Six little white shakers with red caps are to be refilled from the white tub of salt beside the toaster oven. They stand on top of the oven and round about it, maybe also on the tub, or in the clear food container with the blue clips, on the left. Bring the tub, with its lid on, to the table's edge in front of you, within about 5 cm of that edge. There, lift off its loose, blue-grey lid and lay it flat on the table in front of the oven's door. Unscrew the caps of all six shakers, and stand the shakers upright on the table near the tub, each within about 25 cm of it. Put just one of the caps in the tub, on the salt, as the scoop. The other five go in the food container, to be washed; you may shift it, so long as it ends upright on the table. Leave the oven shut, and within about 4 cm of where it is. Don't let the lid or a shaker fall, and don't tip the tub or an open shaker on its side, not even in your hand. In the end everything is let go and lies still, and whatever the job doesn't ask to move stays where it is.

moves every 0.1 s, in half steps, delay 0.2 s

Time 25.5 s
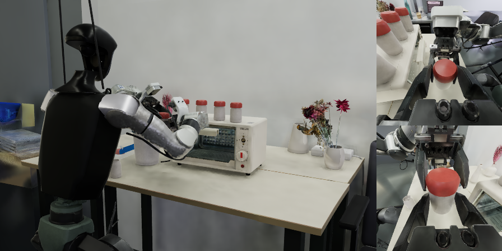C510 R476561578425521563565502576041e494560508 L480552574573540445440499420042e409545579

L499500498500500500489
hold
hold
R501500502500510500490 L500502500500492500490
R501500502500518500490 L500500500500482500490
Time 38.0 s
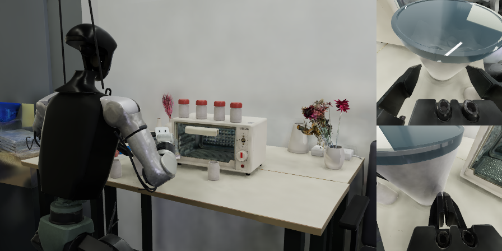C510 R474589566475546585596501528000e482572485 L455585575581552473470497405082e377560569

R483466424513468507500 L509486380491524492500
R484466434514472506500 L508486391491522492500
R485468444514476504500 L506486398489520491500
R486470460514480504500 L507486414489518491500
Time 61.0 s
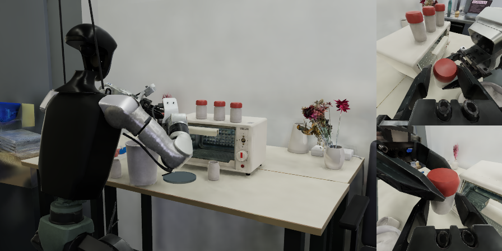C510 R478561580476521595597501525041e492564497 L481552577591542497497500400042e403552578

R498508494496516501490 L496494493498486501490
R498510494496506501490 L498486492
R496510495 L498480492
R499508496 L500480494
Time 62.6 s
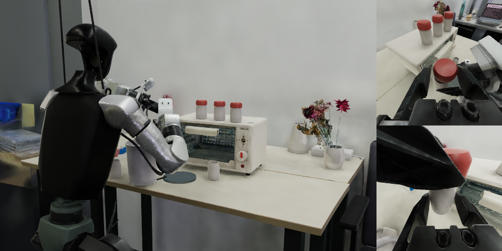C510 R477562579487522597599501513041e490567496 L481547575591541507508499400042e407551578

hold
R510502493 L491500511500498500490
R521502485 L483498520501496502490
R547504462501504502490 L463500551499484503490
R567504446503508501490 L448504577495472506490
R585512423504512499490 L433520607492460509490e439490506
R592514413506512498490 L427530623491452511490e440490502
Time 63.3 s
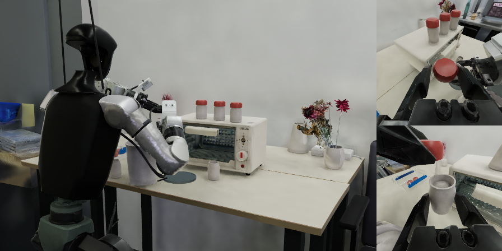C510 R483564575489524596599502511041e490566490 L477548582589543513515499401042e403550578

R598532411507516496490 L424542628491448511490
R597546414509516495490 L427550623490450509490
R590568424506514494490 L420558627493450511490
R585586430504514492490 L418562626495450510490
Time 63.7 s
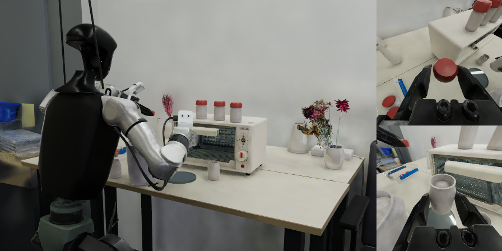C510 R499572557496523597600505502041e485564474 L462556605576552538546496411042e393550578

R569596445500510494490 L418572622495454512490
R555602456499508496490 L419580617493458513490
R531588472 L420586615493460513490
R516570483 L421592610493462513490
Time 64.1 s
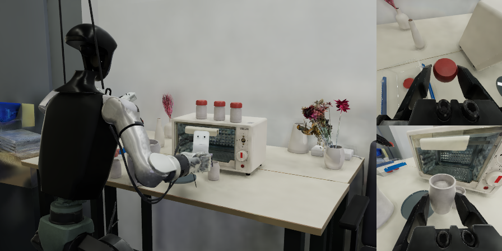C510 R510585548504520598600503496041e479567471 L450567623562558553567496426042e389551577

R503546491 L439594594497470509490
R499528496 L456594583499476509490
R497516497 L478584557502486506490
R496508499 L487574540502492508490
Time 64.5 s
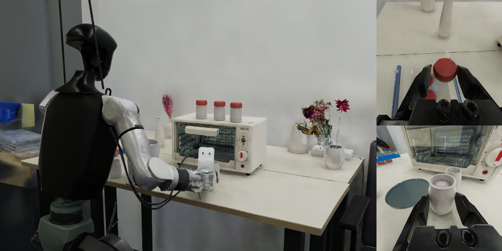C510 R514595546505521598600502494041e478571474 L439584641546565561581496442042e393552578

R497506499 L489552520502498506490
R496504501 L491530511504500505490
R496504501 L490510507506502505490
R498504501 L499500504
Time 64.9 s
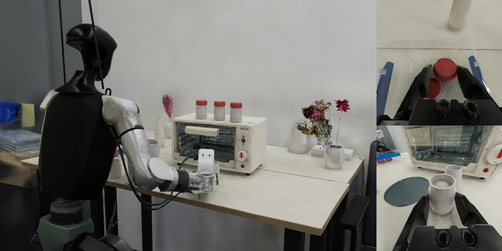C510 R514596545505521598600502494041e477571475 L438596646542566563584497446042e404551578

R498502501 L506492505
L507492502
L505492503
L505490503
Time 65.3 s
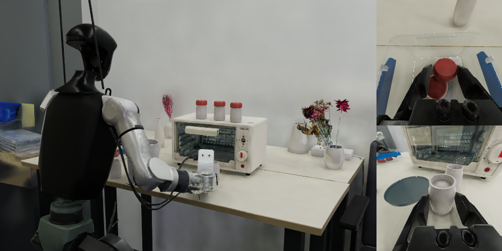C510 R513597545505521598600502495041e478571475 L436598647541565563584499447042e406551578

L503496501
L503496501
hold
hold
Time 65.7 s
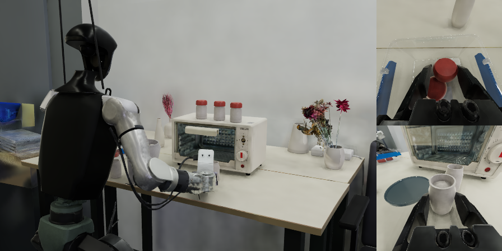C510 R513597546504521598600502495041e478571475 L437597647541565564584500446042e406551578

hold
R499500498500500500532 L502498499500500500514
R499500498500500500532 L500498500500500500509
R501500497500502500522 L502500499499500498505
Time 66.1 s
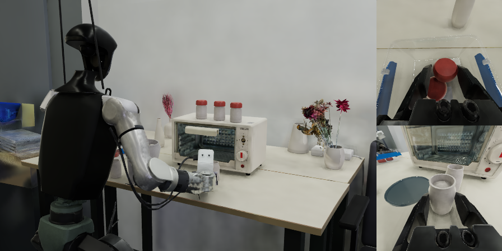C510 R513597546504521598600502495049e477571475 L437597647542565564584500445044e407550578

L496504499
L494506500
hold
hold
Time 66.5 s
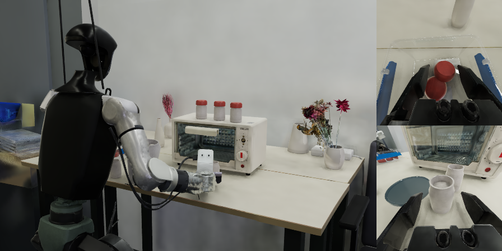C510 R513597545504521598600502495071e477571475 L437597647541565563584500445050e407550578

L504496501
L504498499
R501498496 L501488496
R499494490 L498476492
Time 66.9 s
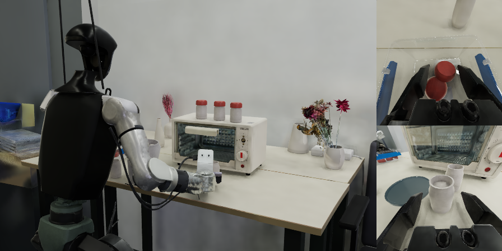C510 R513597545505521598600502495071e477571474 L437597647542565564584499446050e406550578

R499482477 L500448479499506498500
R499468469 L511428467499512496500
R499446471 L526414442500532492504
R499430475502502499500 L544412417498550488500
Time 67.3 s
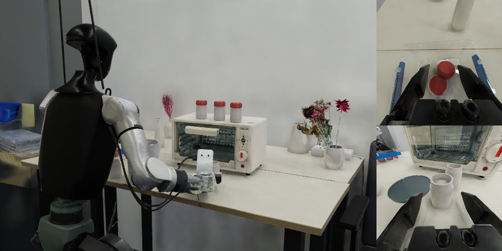C510 R513595541506523597600502494071e476569471 L435590645543565563583501444050e396551578

R496412508502512499500 L558414396500570485508
R492404536504520501500 L570416382500582481506
R486400576504526501500 L575422376500588481507
R483406595501532502500 L572426375500590481500
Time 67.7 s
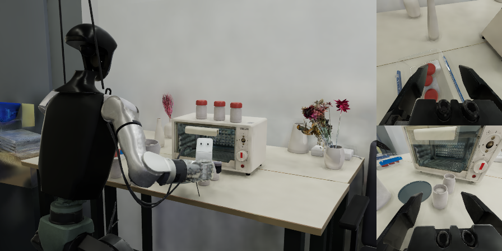C510 R513585540510523597599501490071e477565466 L442577633563562547562497421057e387549578

R479412609499536503495 L569424378502590480505
R474422611495536504495 L562422382504588480500
R475432608493536504500 L560424383502588480500
R474438606491536505500 L560424383503588482500
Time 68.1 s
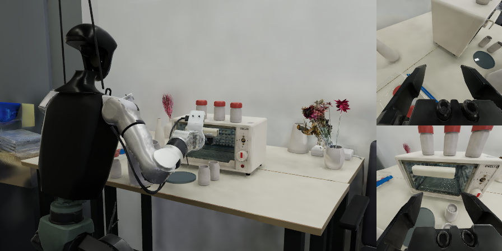C510 R511565557529518594595501470069e483565475 L455564610585553505511493401064e385544578

R476452593489534505500 L553432396502580485500
R482462583487530504500 L545440409502572485500
R491480559488522502500 L530458436501552489500
R495486544489516499500 L519470461500534492500
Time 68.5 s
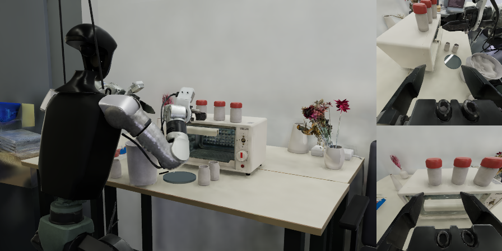C510 R506549578549519585586503449067e490565503 L467549587578544456452497412065e395540581

R500498521493510498500 L508484485498514494500
R497496511 L503488497499504496500
R499496504 L501492504
R499494504 L501492504
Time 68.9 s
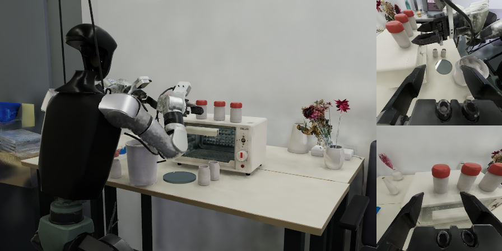C510 R506549583555523580583501444067e489563514 L469547582572542445439498420065e402539581

R499494504 L501490504
R499494504 L501490504
R499494504 L501492504
R499494503 L501494502
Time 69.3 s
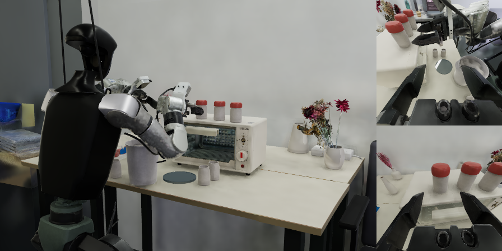C510 R506548583555523580582500443067e489563514 L469546582572542445440499420065e402538581

hold
hold
hold
hold
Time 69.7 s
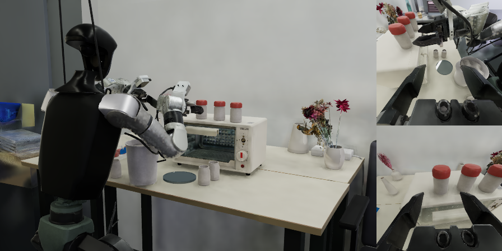C510 R506548584555522580582500443067e489562515 L469546582573541445440499420065e402538581

R505502509
R511504515
R525506532
R534508544
R540510548
R541512546
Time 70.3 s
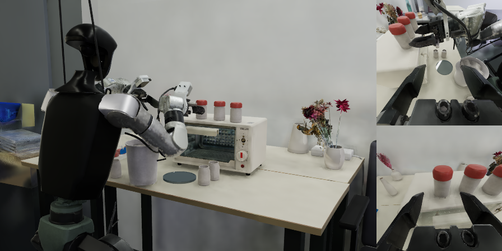C510 R507549587555523581583500444067e490561516 L469546582573541445440499420065e402538581

R531510532
R522506523
R510502512
R504498505
